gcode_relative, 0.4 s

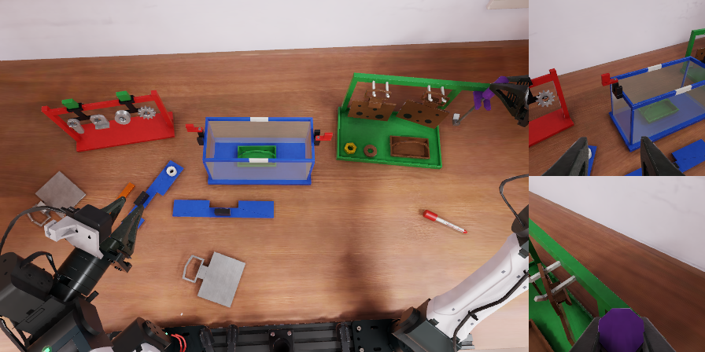R 480 -475 201, 74 55 -40, 60 -80 2, 20. L 232 249 248, 88 -44 -21, -45 -89 -1, 31. Camera 72 27 797, 35 -1 -94, -4 -100 0

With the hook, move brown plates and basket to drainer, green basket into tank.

T1 G91 G1 X0.3 Y0.1 Z-2.0 A-0.7 B-0.9 C-0.2 S0.0
T2 G91 G1 X0.0 Y0.0 Z0.0 A0.0 B0.0 C0.0 S30.3
